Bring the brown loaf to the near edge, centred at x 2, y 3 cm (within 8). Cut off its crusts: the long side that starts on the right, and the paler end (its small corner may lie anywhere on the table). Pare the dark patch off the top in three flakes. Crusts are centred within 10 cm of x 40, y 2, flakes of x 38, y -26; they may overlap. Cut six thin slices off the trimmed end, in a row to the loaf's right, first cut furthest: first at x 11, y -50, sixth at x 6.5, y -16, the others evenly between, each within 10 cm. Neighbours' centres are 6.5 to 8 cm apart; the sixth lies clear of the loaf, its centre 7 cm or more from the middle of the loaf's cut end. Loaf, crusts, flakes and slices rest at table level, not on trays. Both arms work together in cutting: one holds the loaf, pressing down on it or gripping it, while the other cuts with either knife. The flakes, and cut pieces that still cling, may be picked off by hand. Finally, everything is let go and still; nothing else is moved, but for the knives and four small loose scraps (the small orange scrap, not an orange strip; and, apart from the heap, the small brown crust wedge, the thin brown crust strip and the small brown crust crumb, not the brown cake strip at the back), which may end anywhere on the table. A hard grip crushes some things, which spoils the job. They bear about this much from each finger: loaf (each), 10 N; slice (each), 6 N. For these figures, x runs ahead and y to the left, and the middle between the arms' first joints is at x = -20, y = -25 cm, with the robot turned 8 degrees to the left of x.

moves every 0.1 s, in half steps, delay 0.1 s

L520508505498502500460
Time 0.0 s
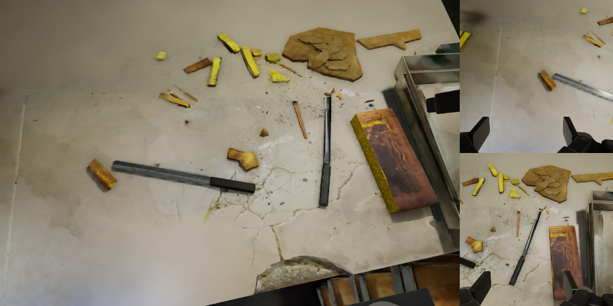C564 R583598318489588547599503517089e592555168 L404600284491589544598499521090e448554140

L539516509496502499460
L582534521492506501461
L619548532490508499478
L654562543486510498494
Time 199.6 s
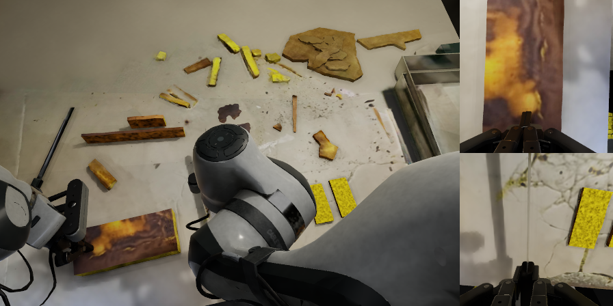C564 R501673277506598482595500531017e570528239 L416682275523595481524476406000e431528216

R488486498 L509520523501498494500
R490488499 L509520523501498494500
R494490497 L509520523501498494500
R498492498 L509520523501498494500
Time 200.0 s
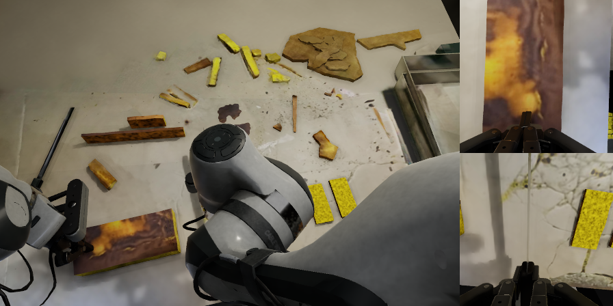C564 R499673277505598482595500530017e569528239 L416682275523595481524476406000e431528216

R502492500 L509520523501498494500
R504494501 L509520523501498494500
R504494501 L509520523501498494500
R504494499 L509520523501498494500
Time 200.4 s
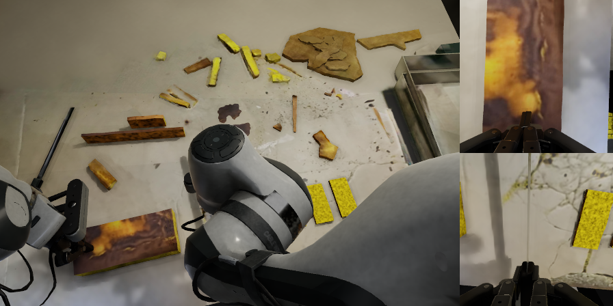C564 R499672277505598483595500530017e570528239 L416682275523595481524476406000e431528216

R504496499 L509520523501498494500
R506498497 L509520523501498494500
R506500497 L509520523501498494500
R507500495 L509520523501498494500
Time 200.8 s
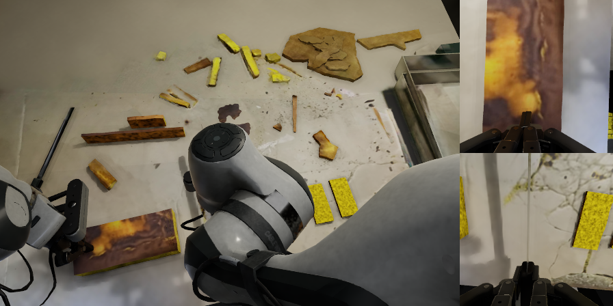C564 R498671278505598483595501530017e570528238 L416682275523595481524476406000e431528216

R507502495 L509520523501498494500
R505500497 L509520523501498494500
L509520523501498494500
L509520523501498494500
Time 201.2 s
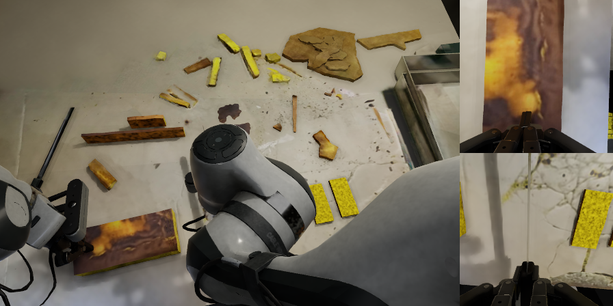C564 R499672277505598483595500530017e570528238 L416682275523595481524476406000e431528216

L509520523501498494500
L509520523501498494500
L509520523501498494500
R481500493500502498490 L509520523501498494500
R459500486 L509520523501498494500
R417500475502504498490 L509520523501498494500
R380500465 L509520523501498494500
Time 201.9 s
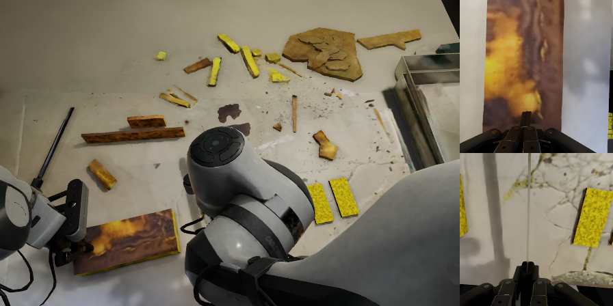C564 R497671276505599484596500529017e570528238 L416682275523595481524476406000e431528216

R364512463500504500490 L509520523501498494500
R361528467 L509520523501498494500
R380550478496502499490 L509520523501498494500
R397564488 L509520523501498494500
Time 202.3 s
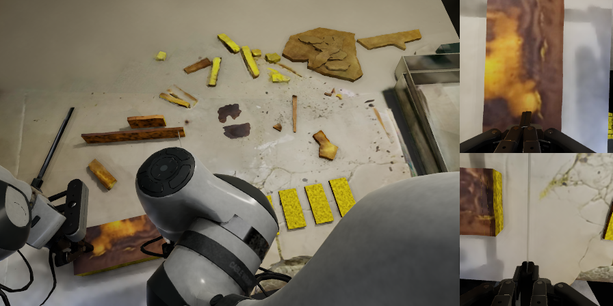C564 R480669269504599488596499528017e564530240 L416682275523595481524476406000e431528216

R416566495498502500490 L509520523501498494500
R430564498 L509520523501498494500
R447556501 L509520523501498494500
R459548503 L509520523501498494500
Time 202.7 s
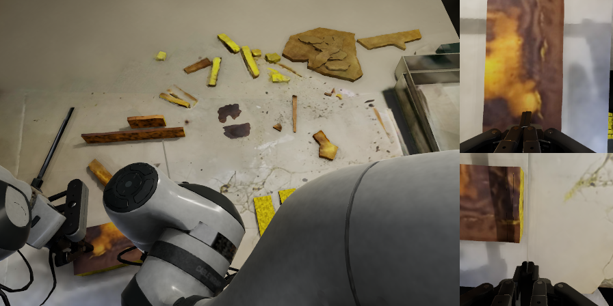C564 R472675267505599488596499528017e556533245 L416682275523595481524476406000e431528216

R469542506 L509520523501498494500
R475540507 L509520523501498494500
R477534507 L509520523501498494500
R477530505 L509520523501498494500
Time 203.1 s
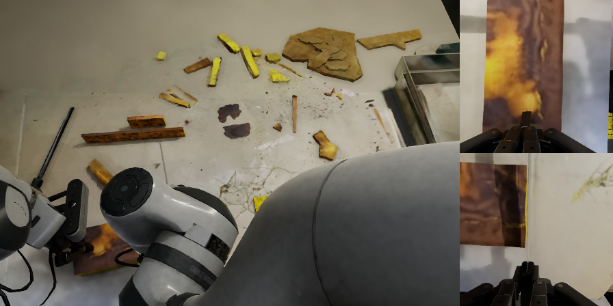C564 R471678267505599487596499528017e553534247 L416682275523595481524476406000e431528216

R477528505 L509520523501498494500
R477526507 L509520523501498494500
R477526507 L509520523501498494500
R477526507 L509520523501498494500
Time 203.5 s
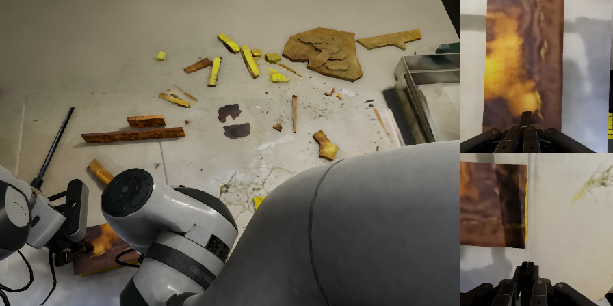C564 R471678267505599488596499528017e553535247 L416682275523595481524476406000e431528216

R481524505 L509520523501498494500
R488520502 L509520523501498494500
R494512501 L509520523501498494500
R498504500 L509520523501498494500
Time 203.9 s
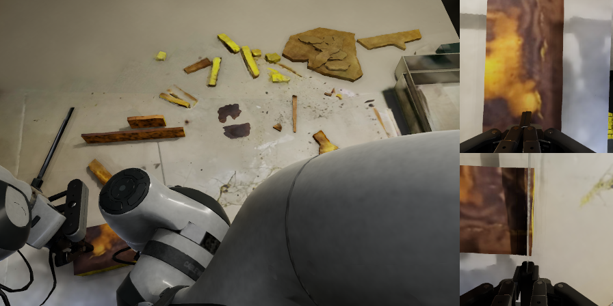C564 R468681268504599487596500527017e550537249 L416682275523595481524476406000e431528216

R502504500 L509520523501498494500
R502504500 L509520523501498494500
R502504500 L509520523501498494500
R502504500 L509520523501498494500
R502504500 L509520523501498494500
R502502500 L509520523501498494500
L509520523501498494500
L509520523501498494500
L509520523501498494500
L509520523501498494500
L509520523501498494500
L509520523501498494500
L509520523501498494500
L509520523501498494500
L509520523501498494500
R496504499 L509520523501498494500
R490508497 L509520523501498494500
R484512496 L509520523501498494500
R478514495500498500490 L509520523501498494500
R478516495 L509520523501498494500
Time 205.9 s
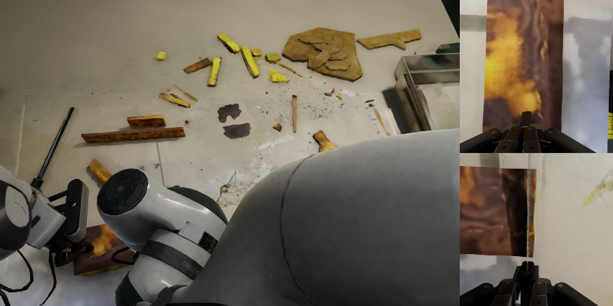C564 R467681268505599487596499528017e549537250 L416682275523595481524476406000e431528216

R478518497 L509520523501498494500
R480522497 L509520523501498494500
R482526498 L509520523501498494500
R488526496 L509520523501498494500
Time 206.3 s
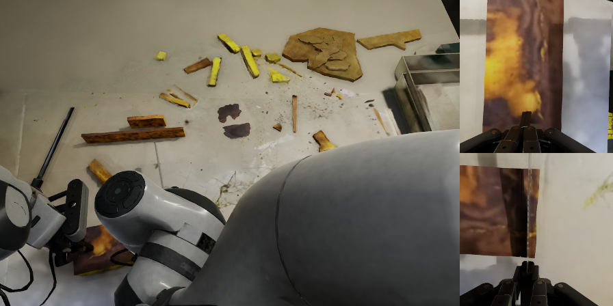C564 R467682268505599488596499529017e549538250 L416682275523595481524476406000e431528216

R495518495 L509520523501498494500
R495504495 L509520523501498494500
R495492495 L509520523501498494500
R495486495 L509520523501498494500
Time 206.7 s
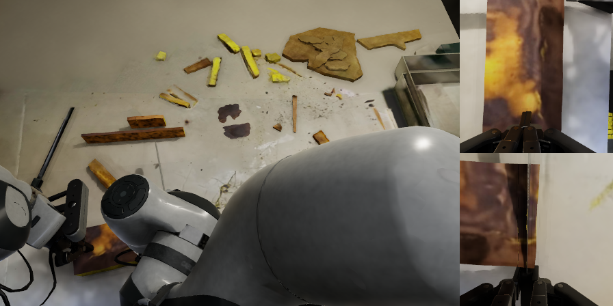C564 R467687268505599487596499528017e546539252 L416682275523595481524476406000e431528216

R495486495 L509520523501498494500
R495486495 L509520523501498494500
R497486495 L509520523501498494500
R497486495 L509520523501498494500
R497486495 L509520523501498494500
R497486495 L509520523501498494500
R497486495 L509520523501498494500
R496486497 L509520523501498494500
R496488497 L509520523501498494500
R498492498 L511520524501500494500
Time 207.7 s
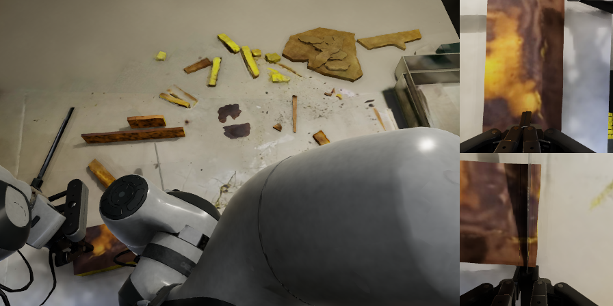C564 R467686268505599487596499529017e546539252 L416682275523595481524476406000e431528216

R498496500 L511520524501500494500
L511520524501500494500
L511520524501500494500
L511520524501500494500
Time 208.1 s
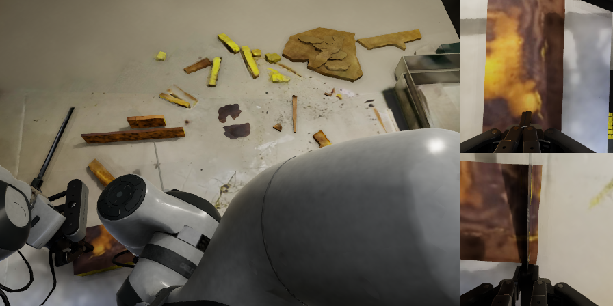C564 R467685268505599487596499529017e547539251 L416682275523595481524476406000e431528216

L511520524501500494500
R500506498492500513490 L511520524501500494500
R501510496487500524490 L511520524501500494500
R503514496482498540490 L511520524501500494500
R505518497483496548490 L511520524501500494500
R506518497488496541490 L511520524501500494500
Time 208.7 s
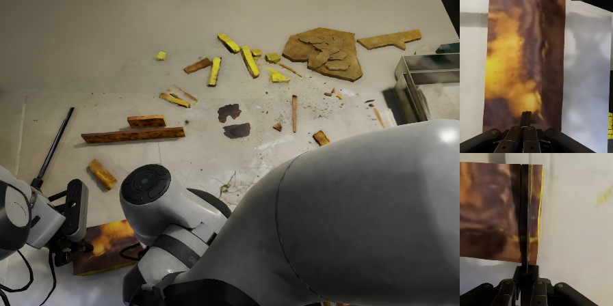C564 R466685267490597478595516527017e550538253 L416682275523595481524476406000e431528216

R506520497494496529490 L511520524501500494500
R507524495496498516490 L511520524501500494500
R507528495497498506490 L511520524501500494500
R507532493500498488490 L511520524501500494500
